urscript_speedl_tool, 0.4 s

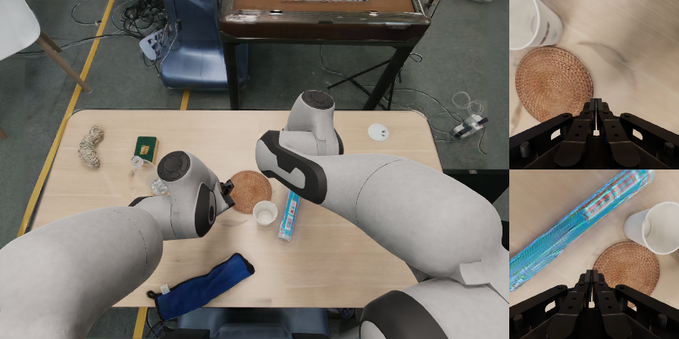R 84 783 329, -15 98 -11, -78 -18 -60, 1. L -104 810 256, 17 98 10, -84 20 -50, 1. Camera 891, 0 91 40, 100 0 0

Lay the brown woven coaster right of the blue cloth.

speedl(in_tool([-0.035, -0.005, 0.024, -0.02, -0.02, 0.10]), a=5) # right
rq_move(254) # right
speedl(in_tool([0.000, 0.000, -0.001, 0.00, 0.00, -0.01]), a=5) # left
rq_move(255) # left
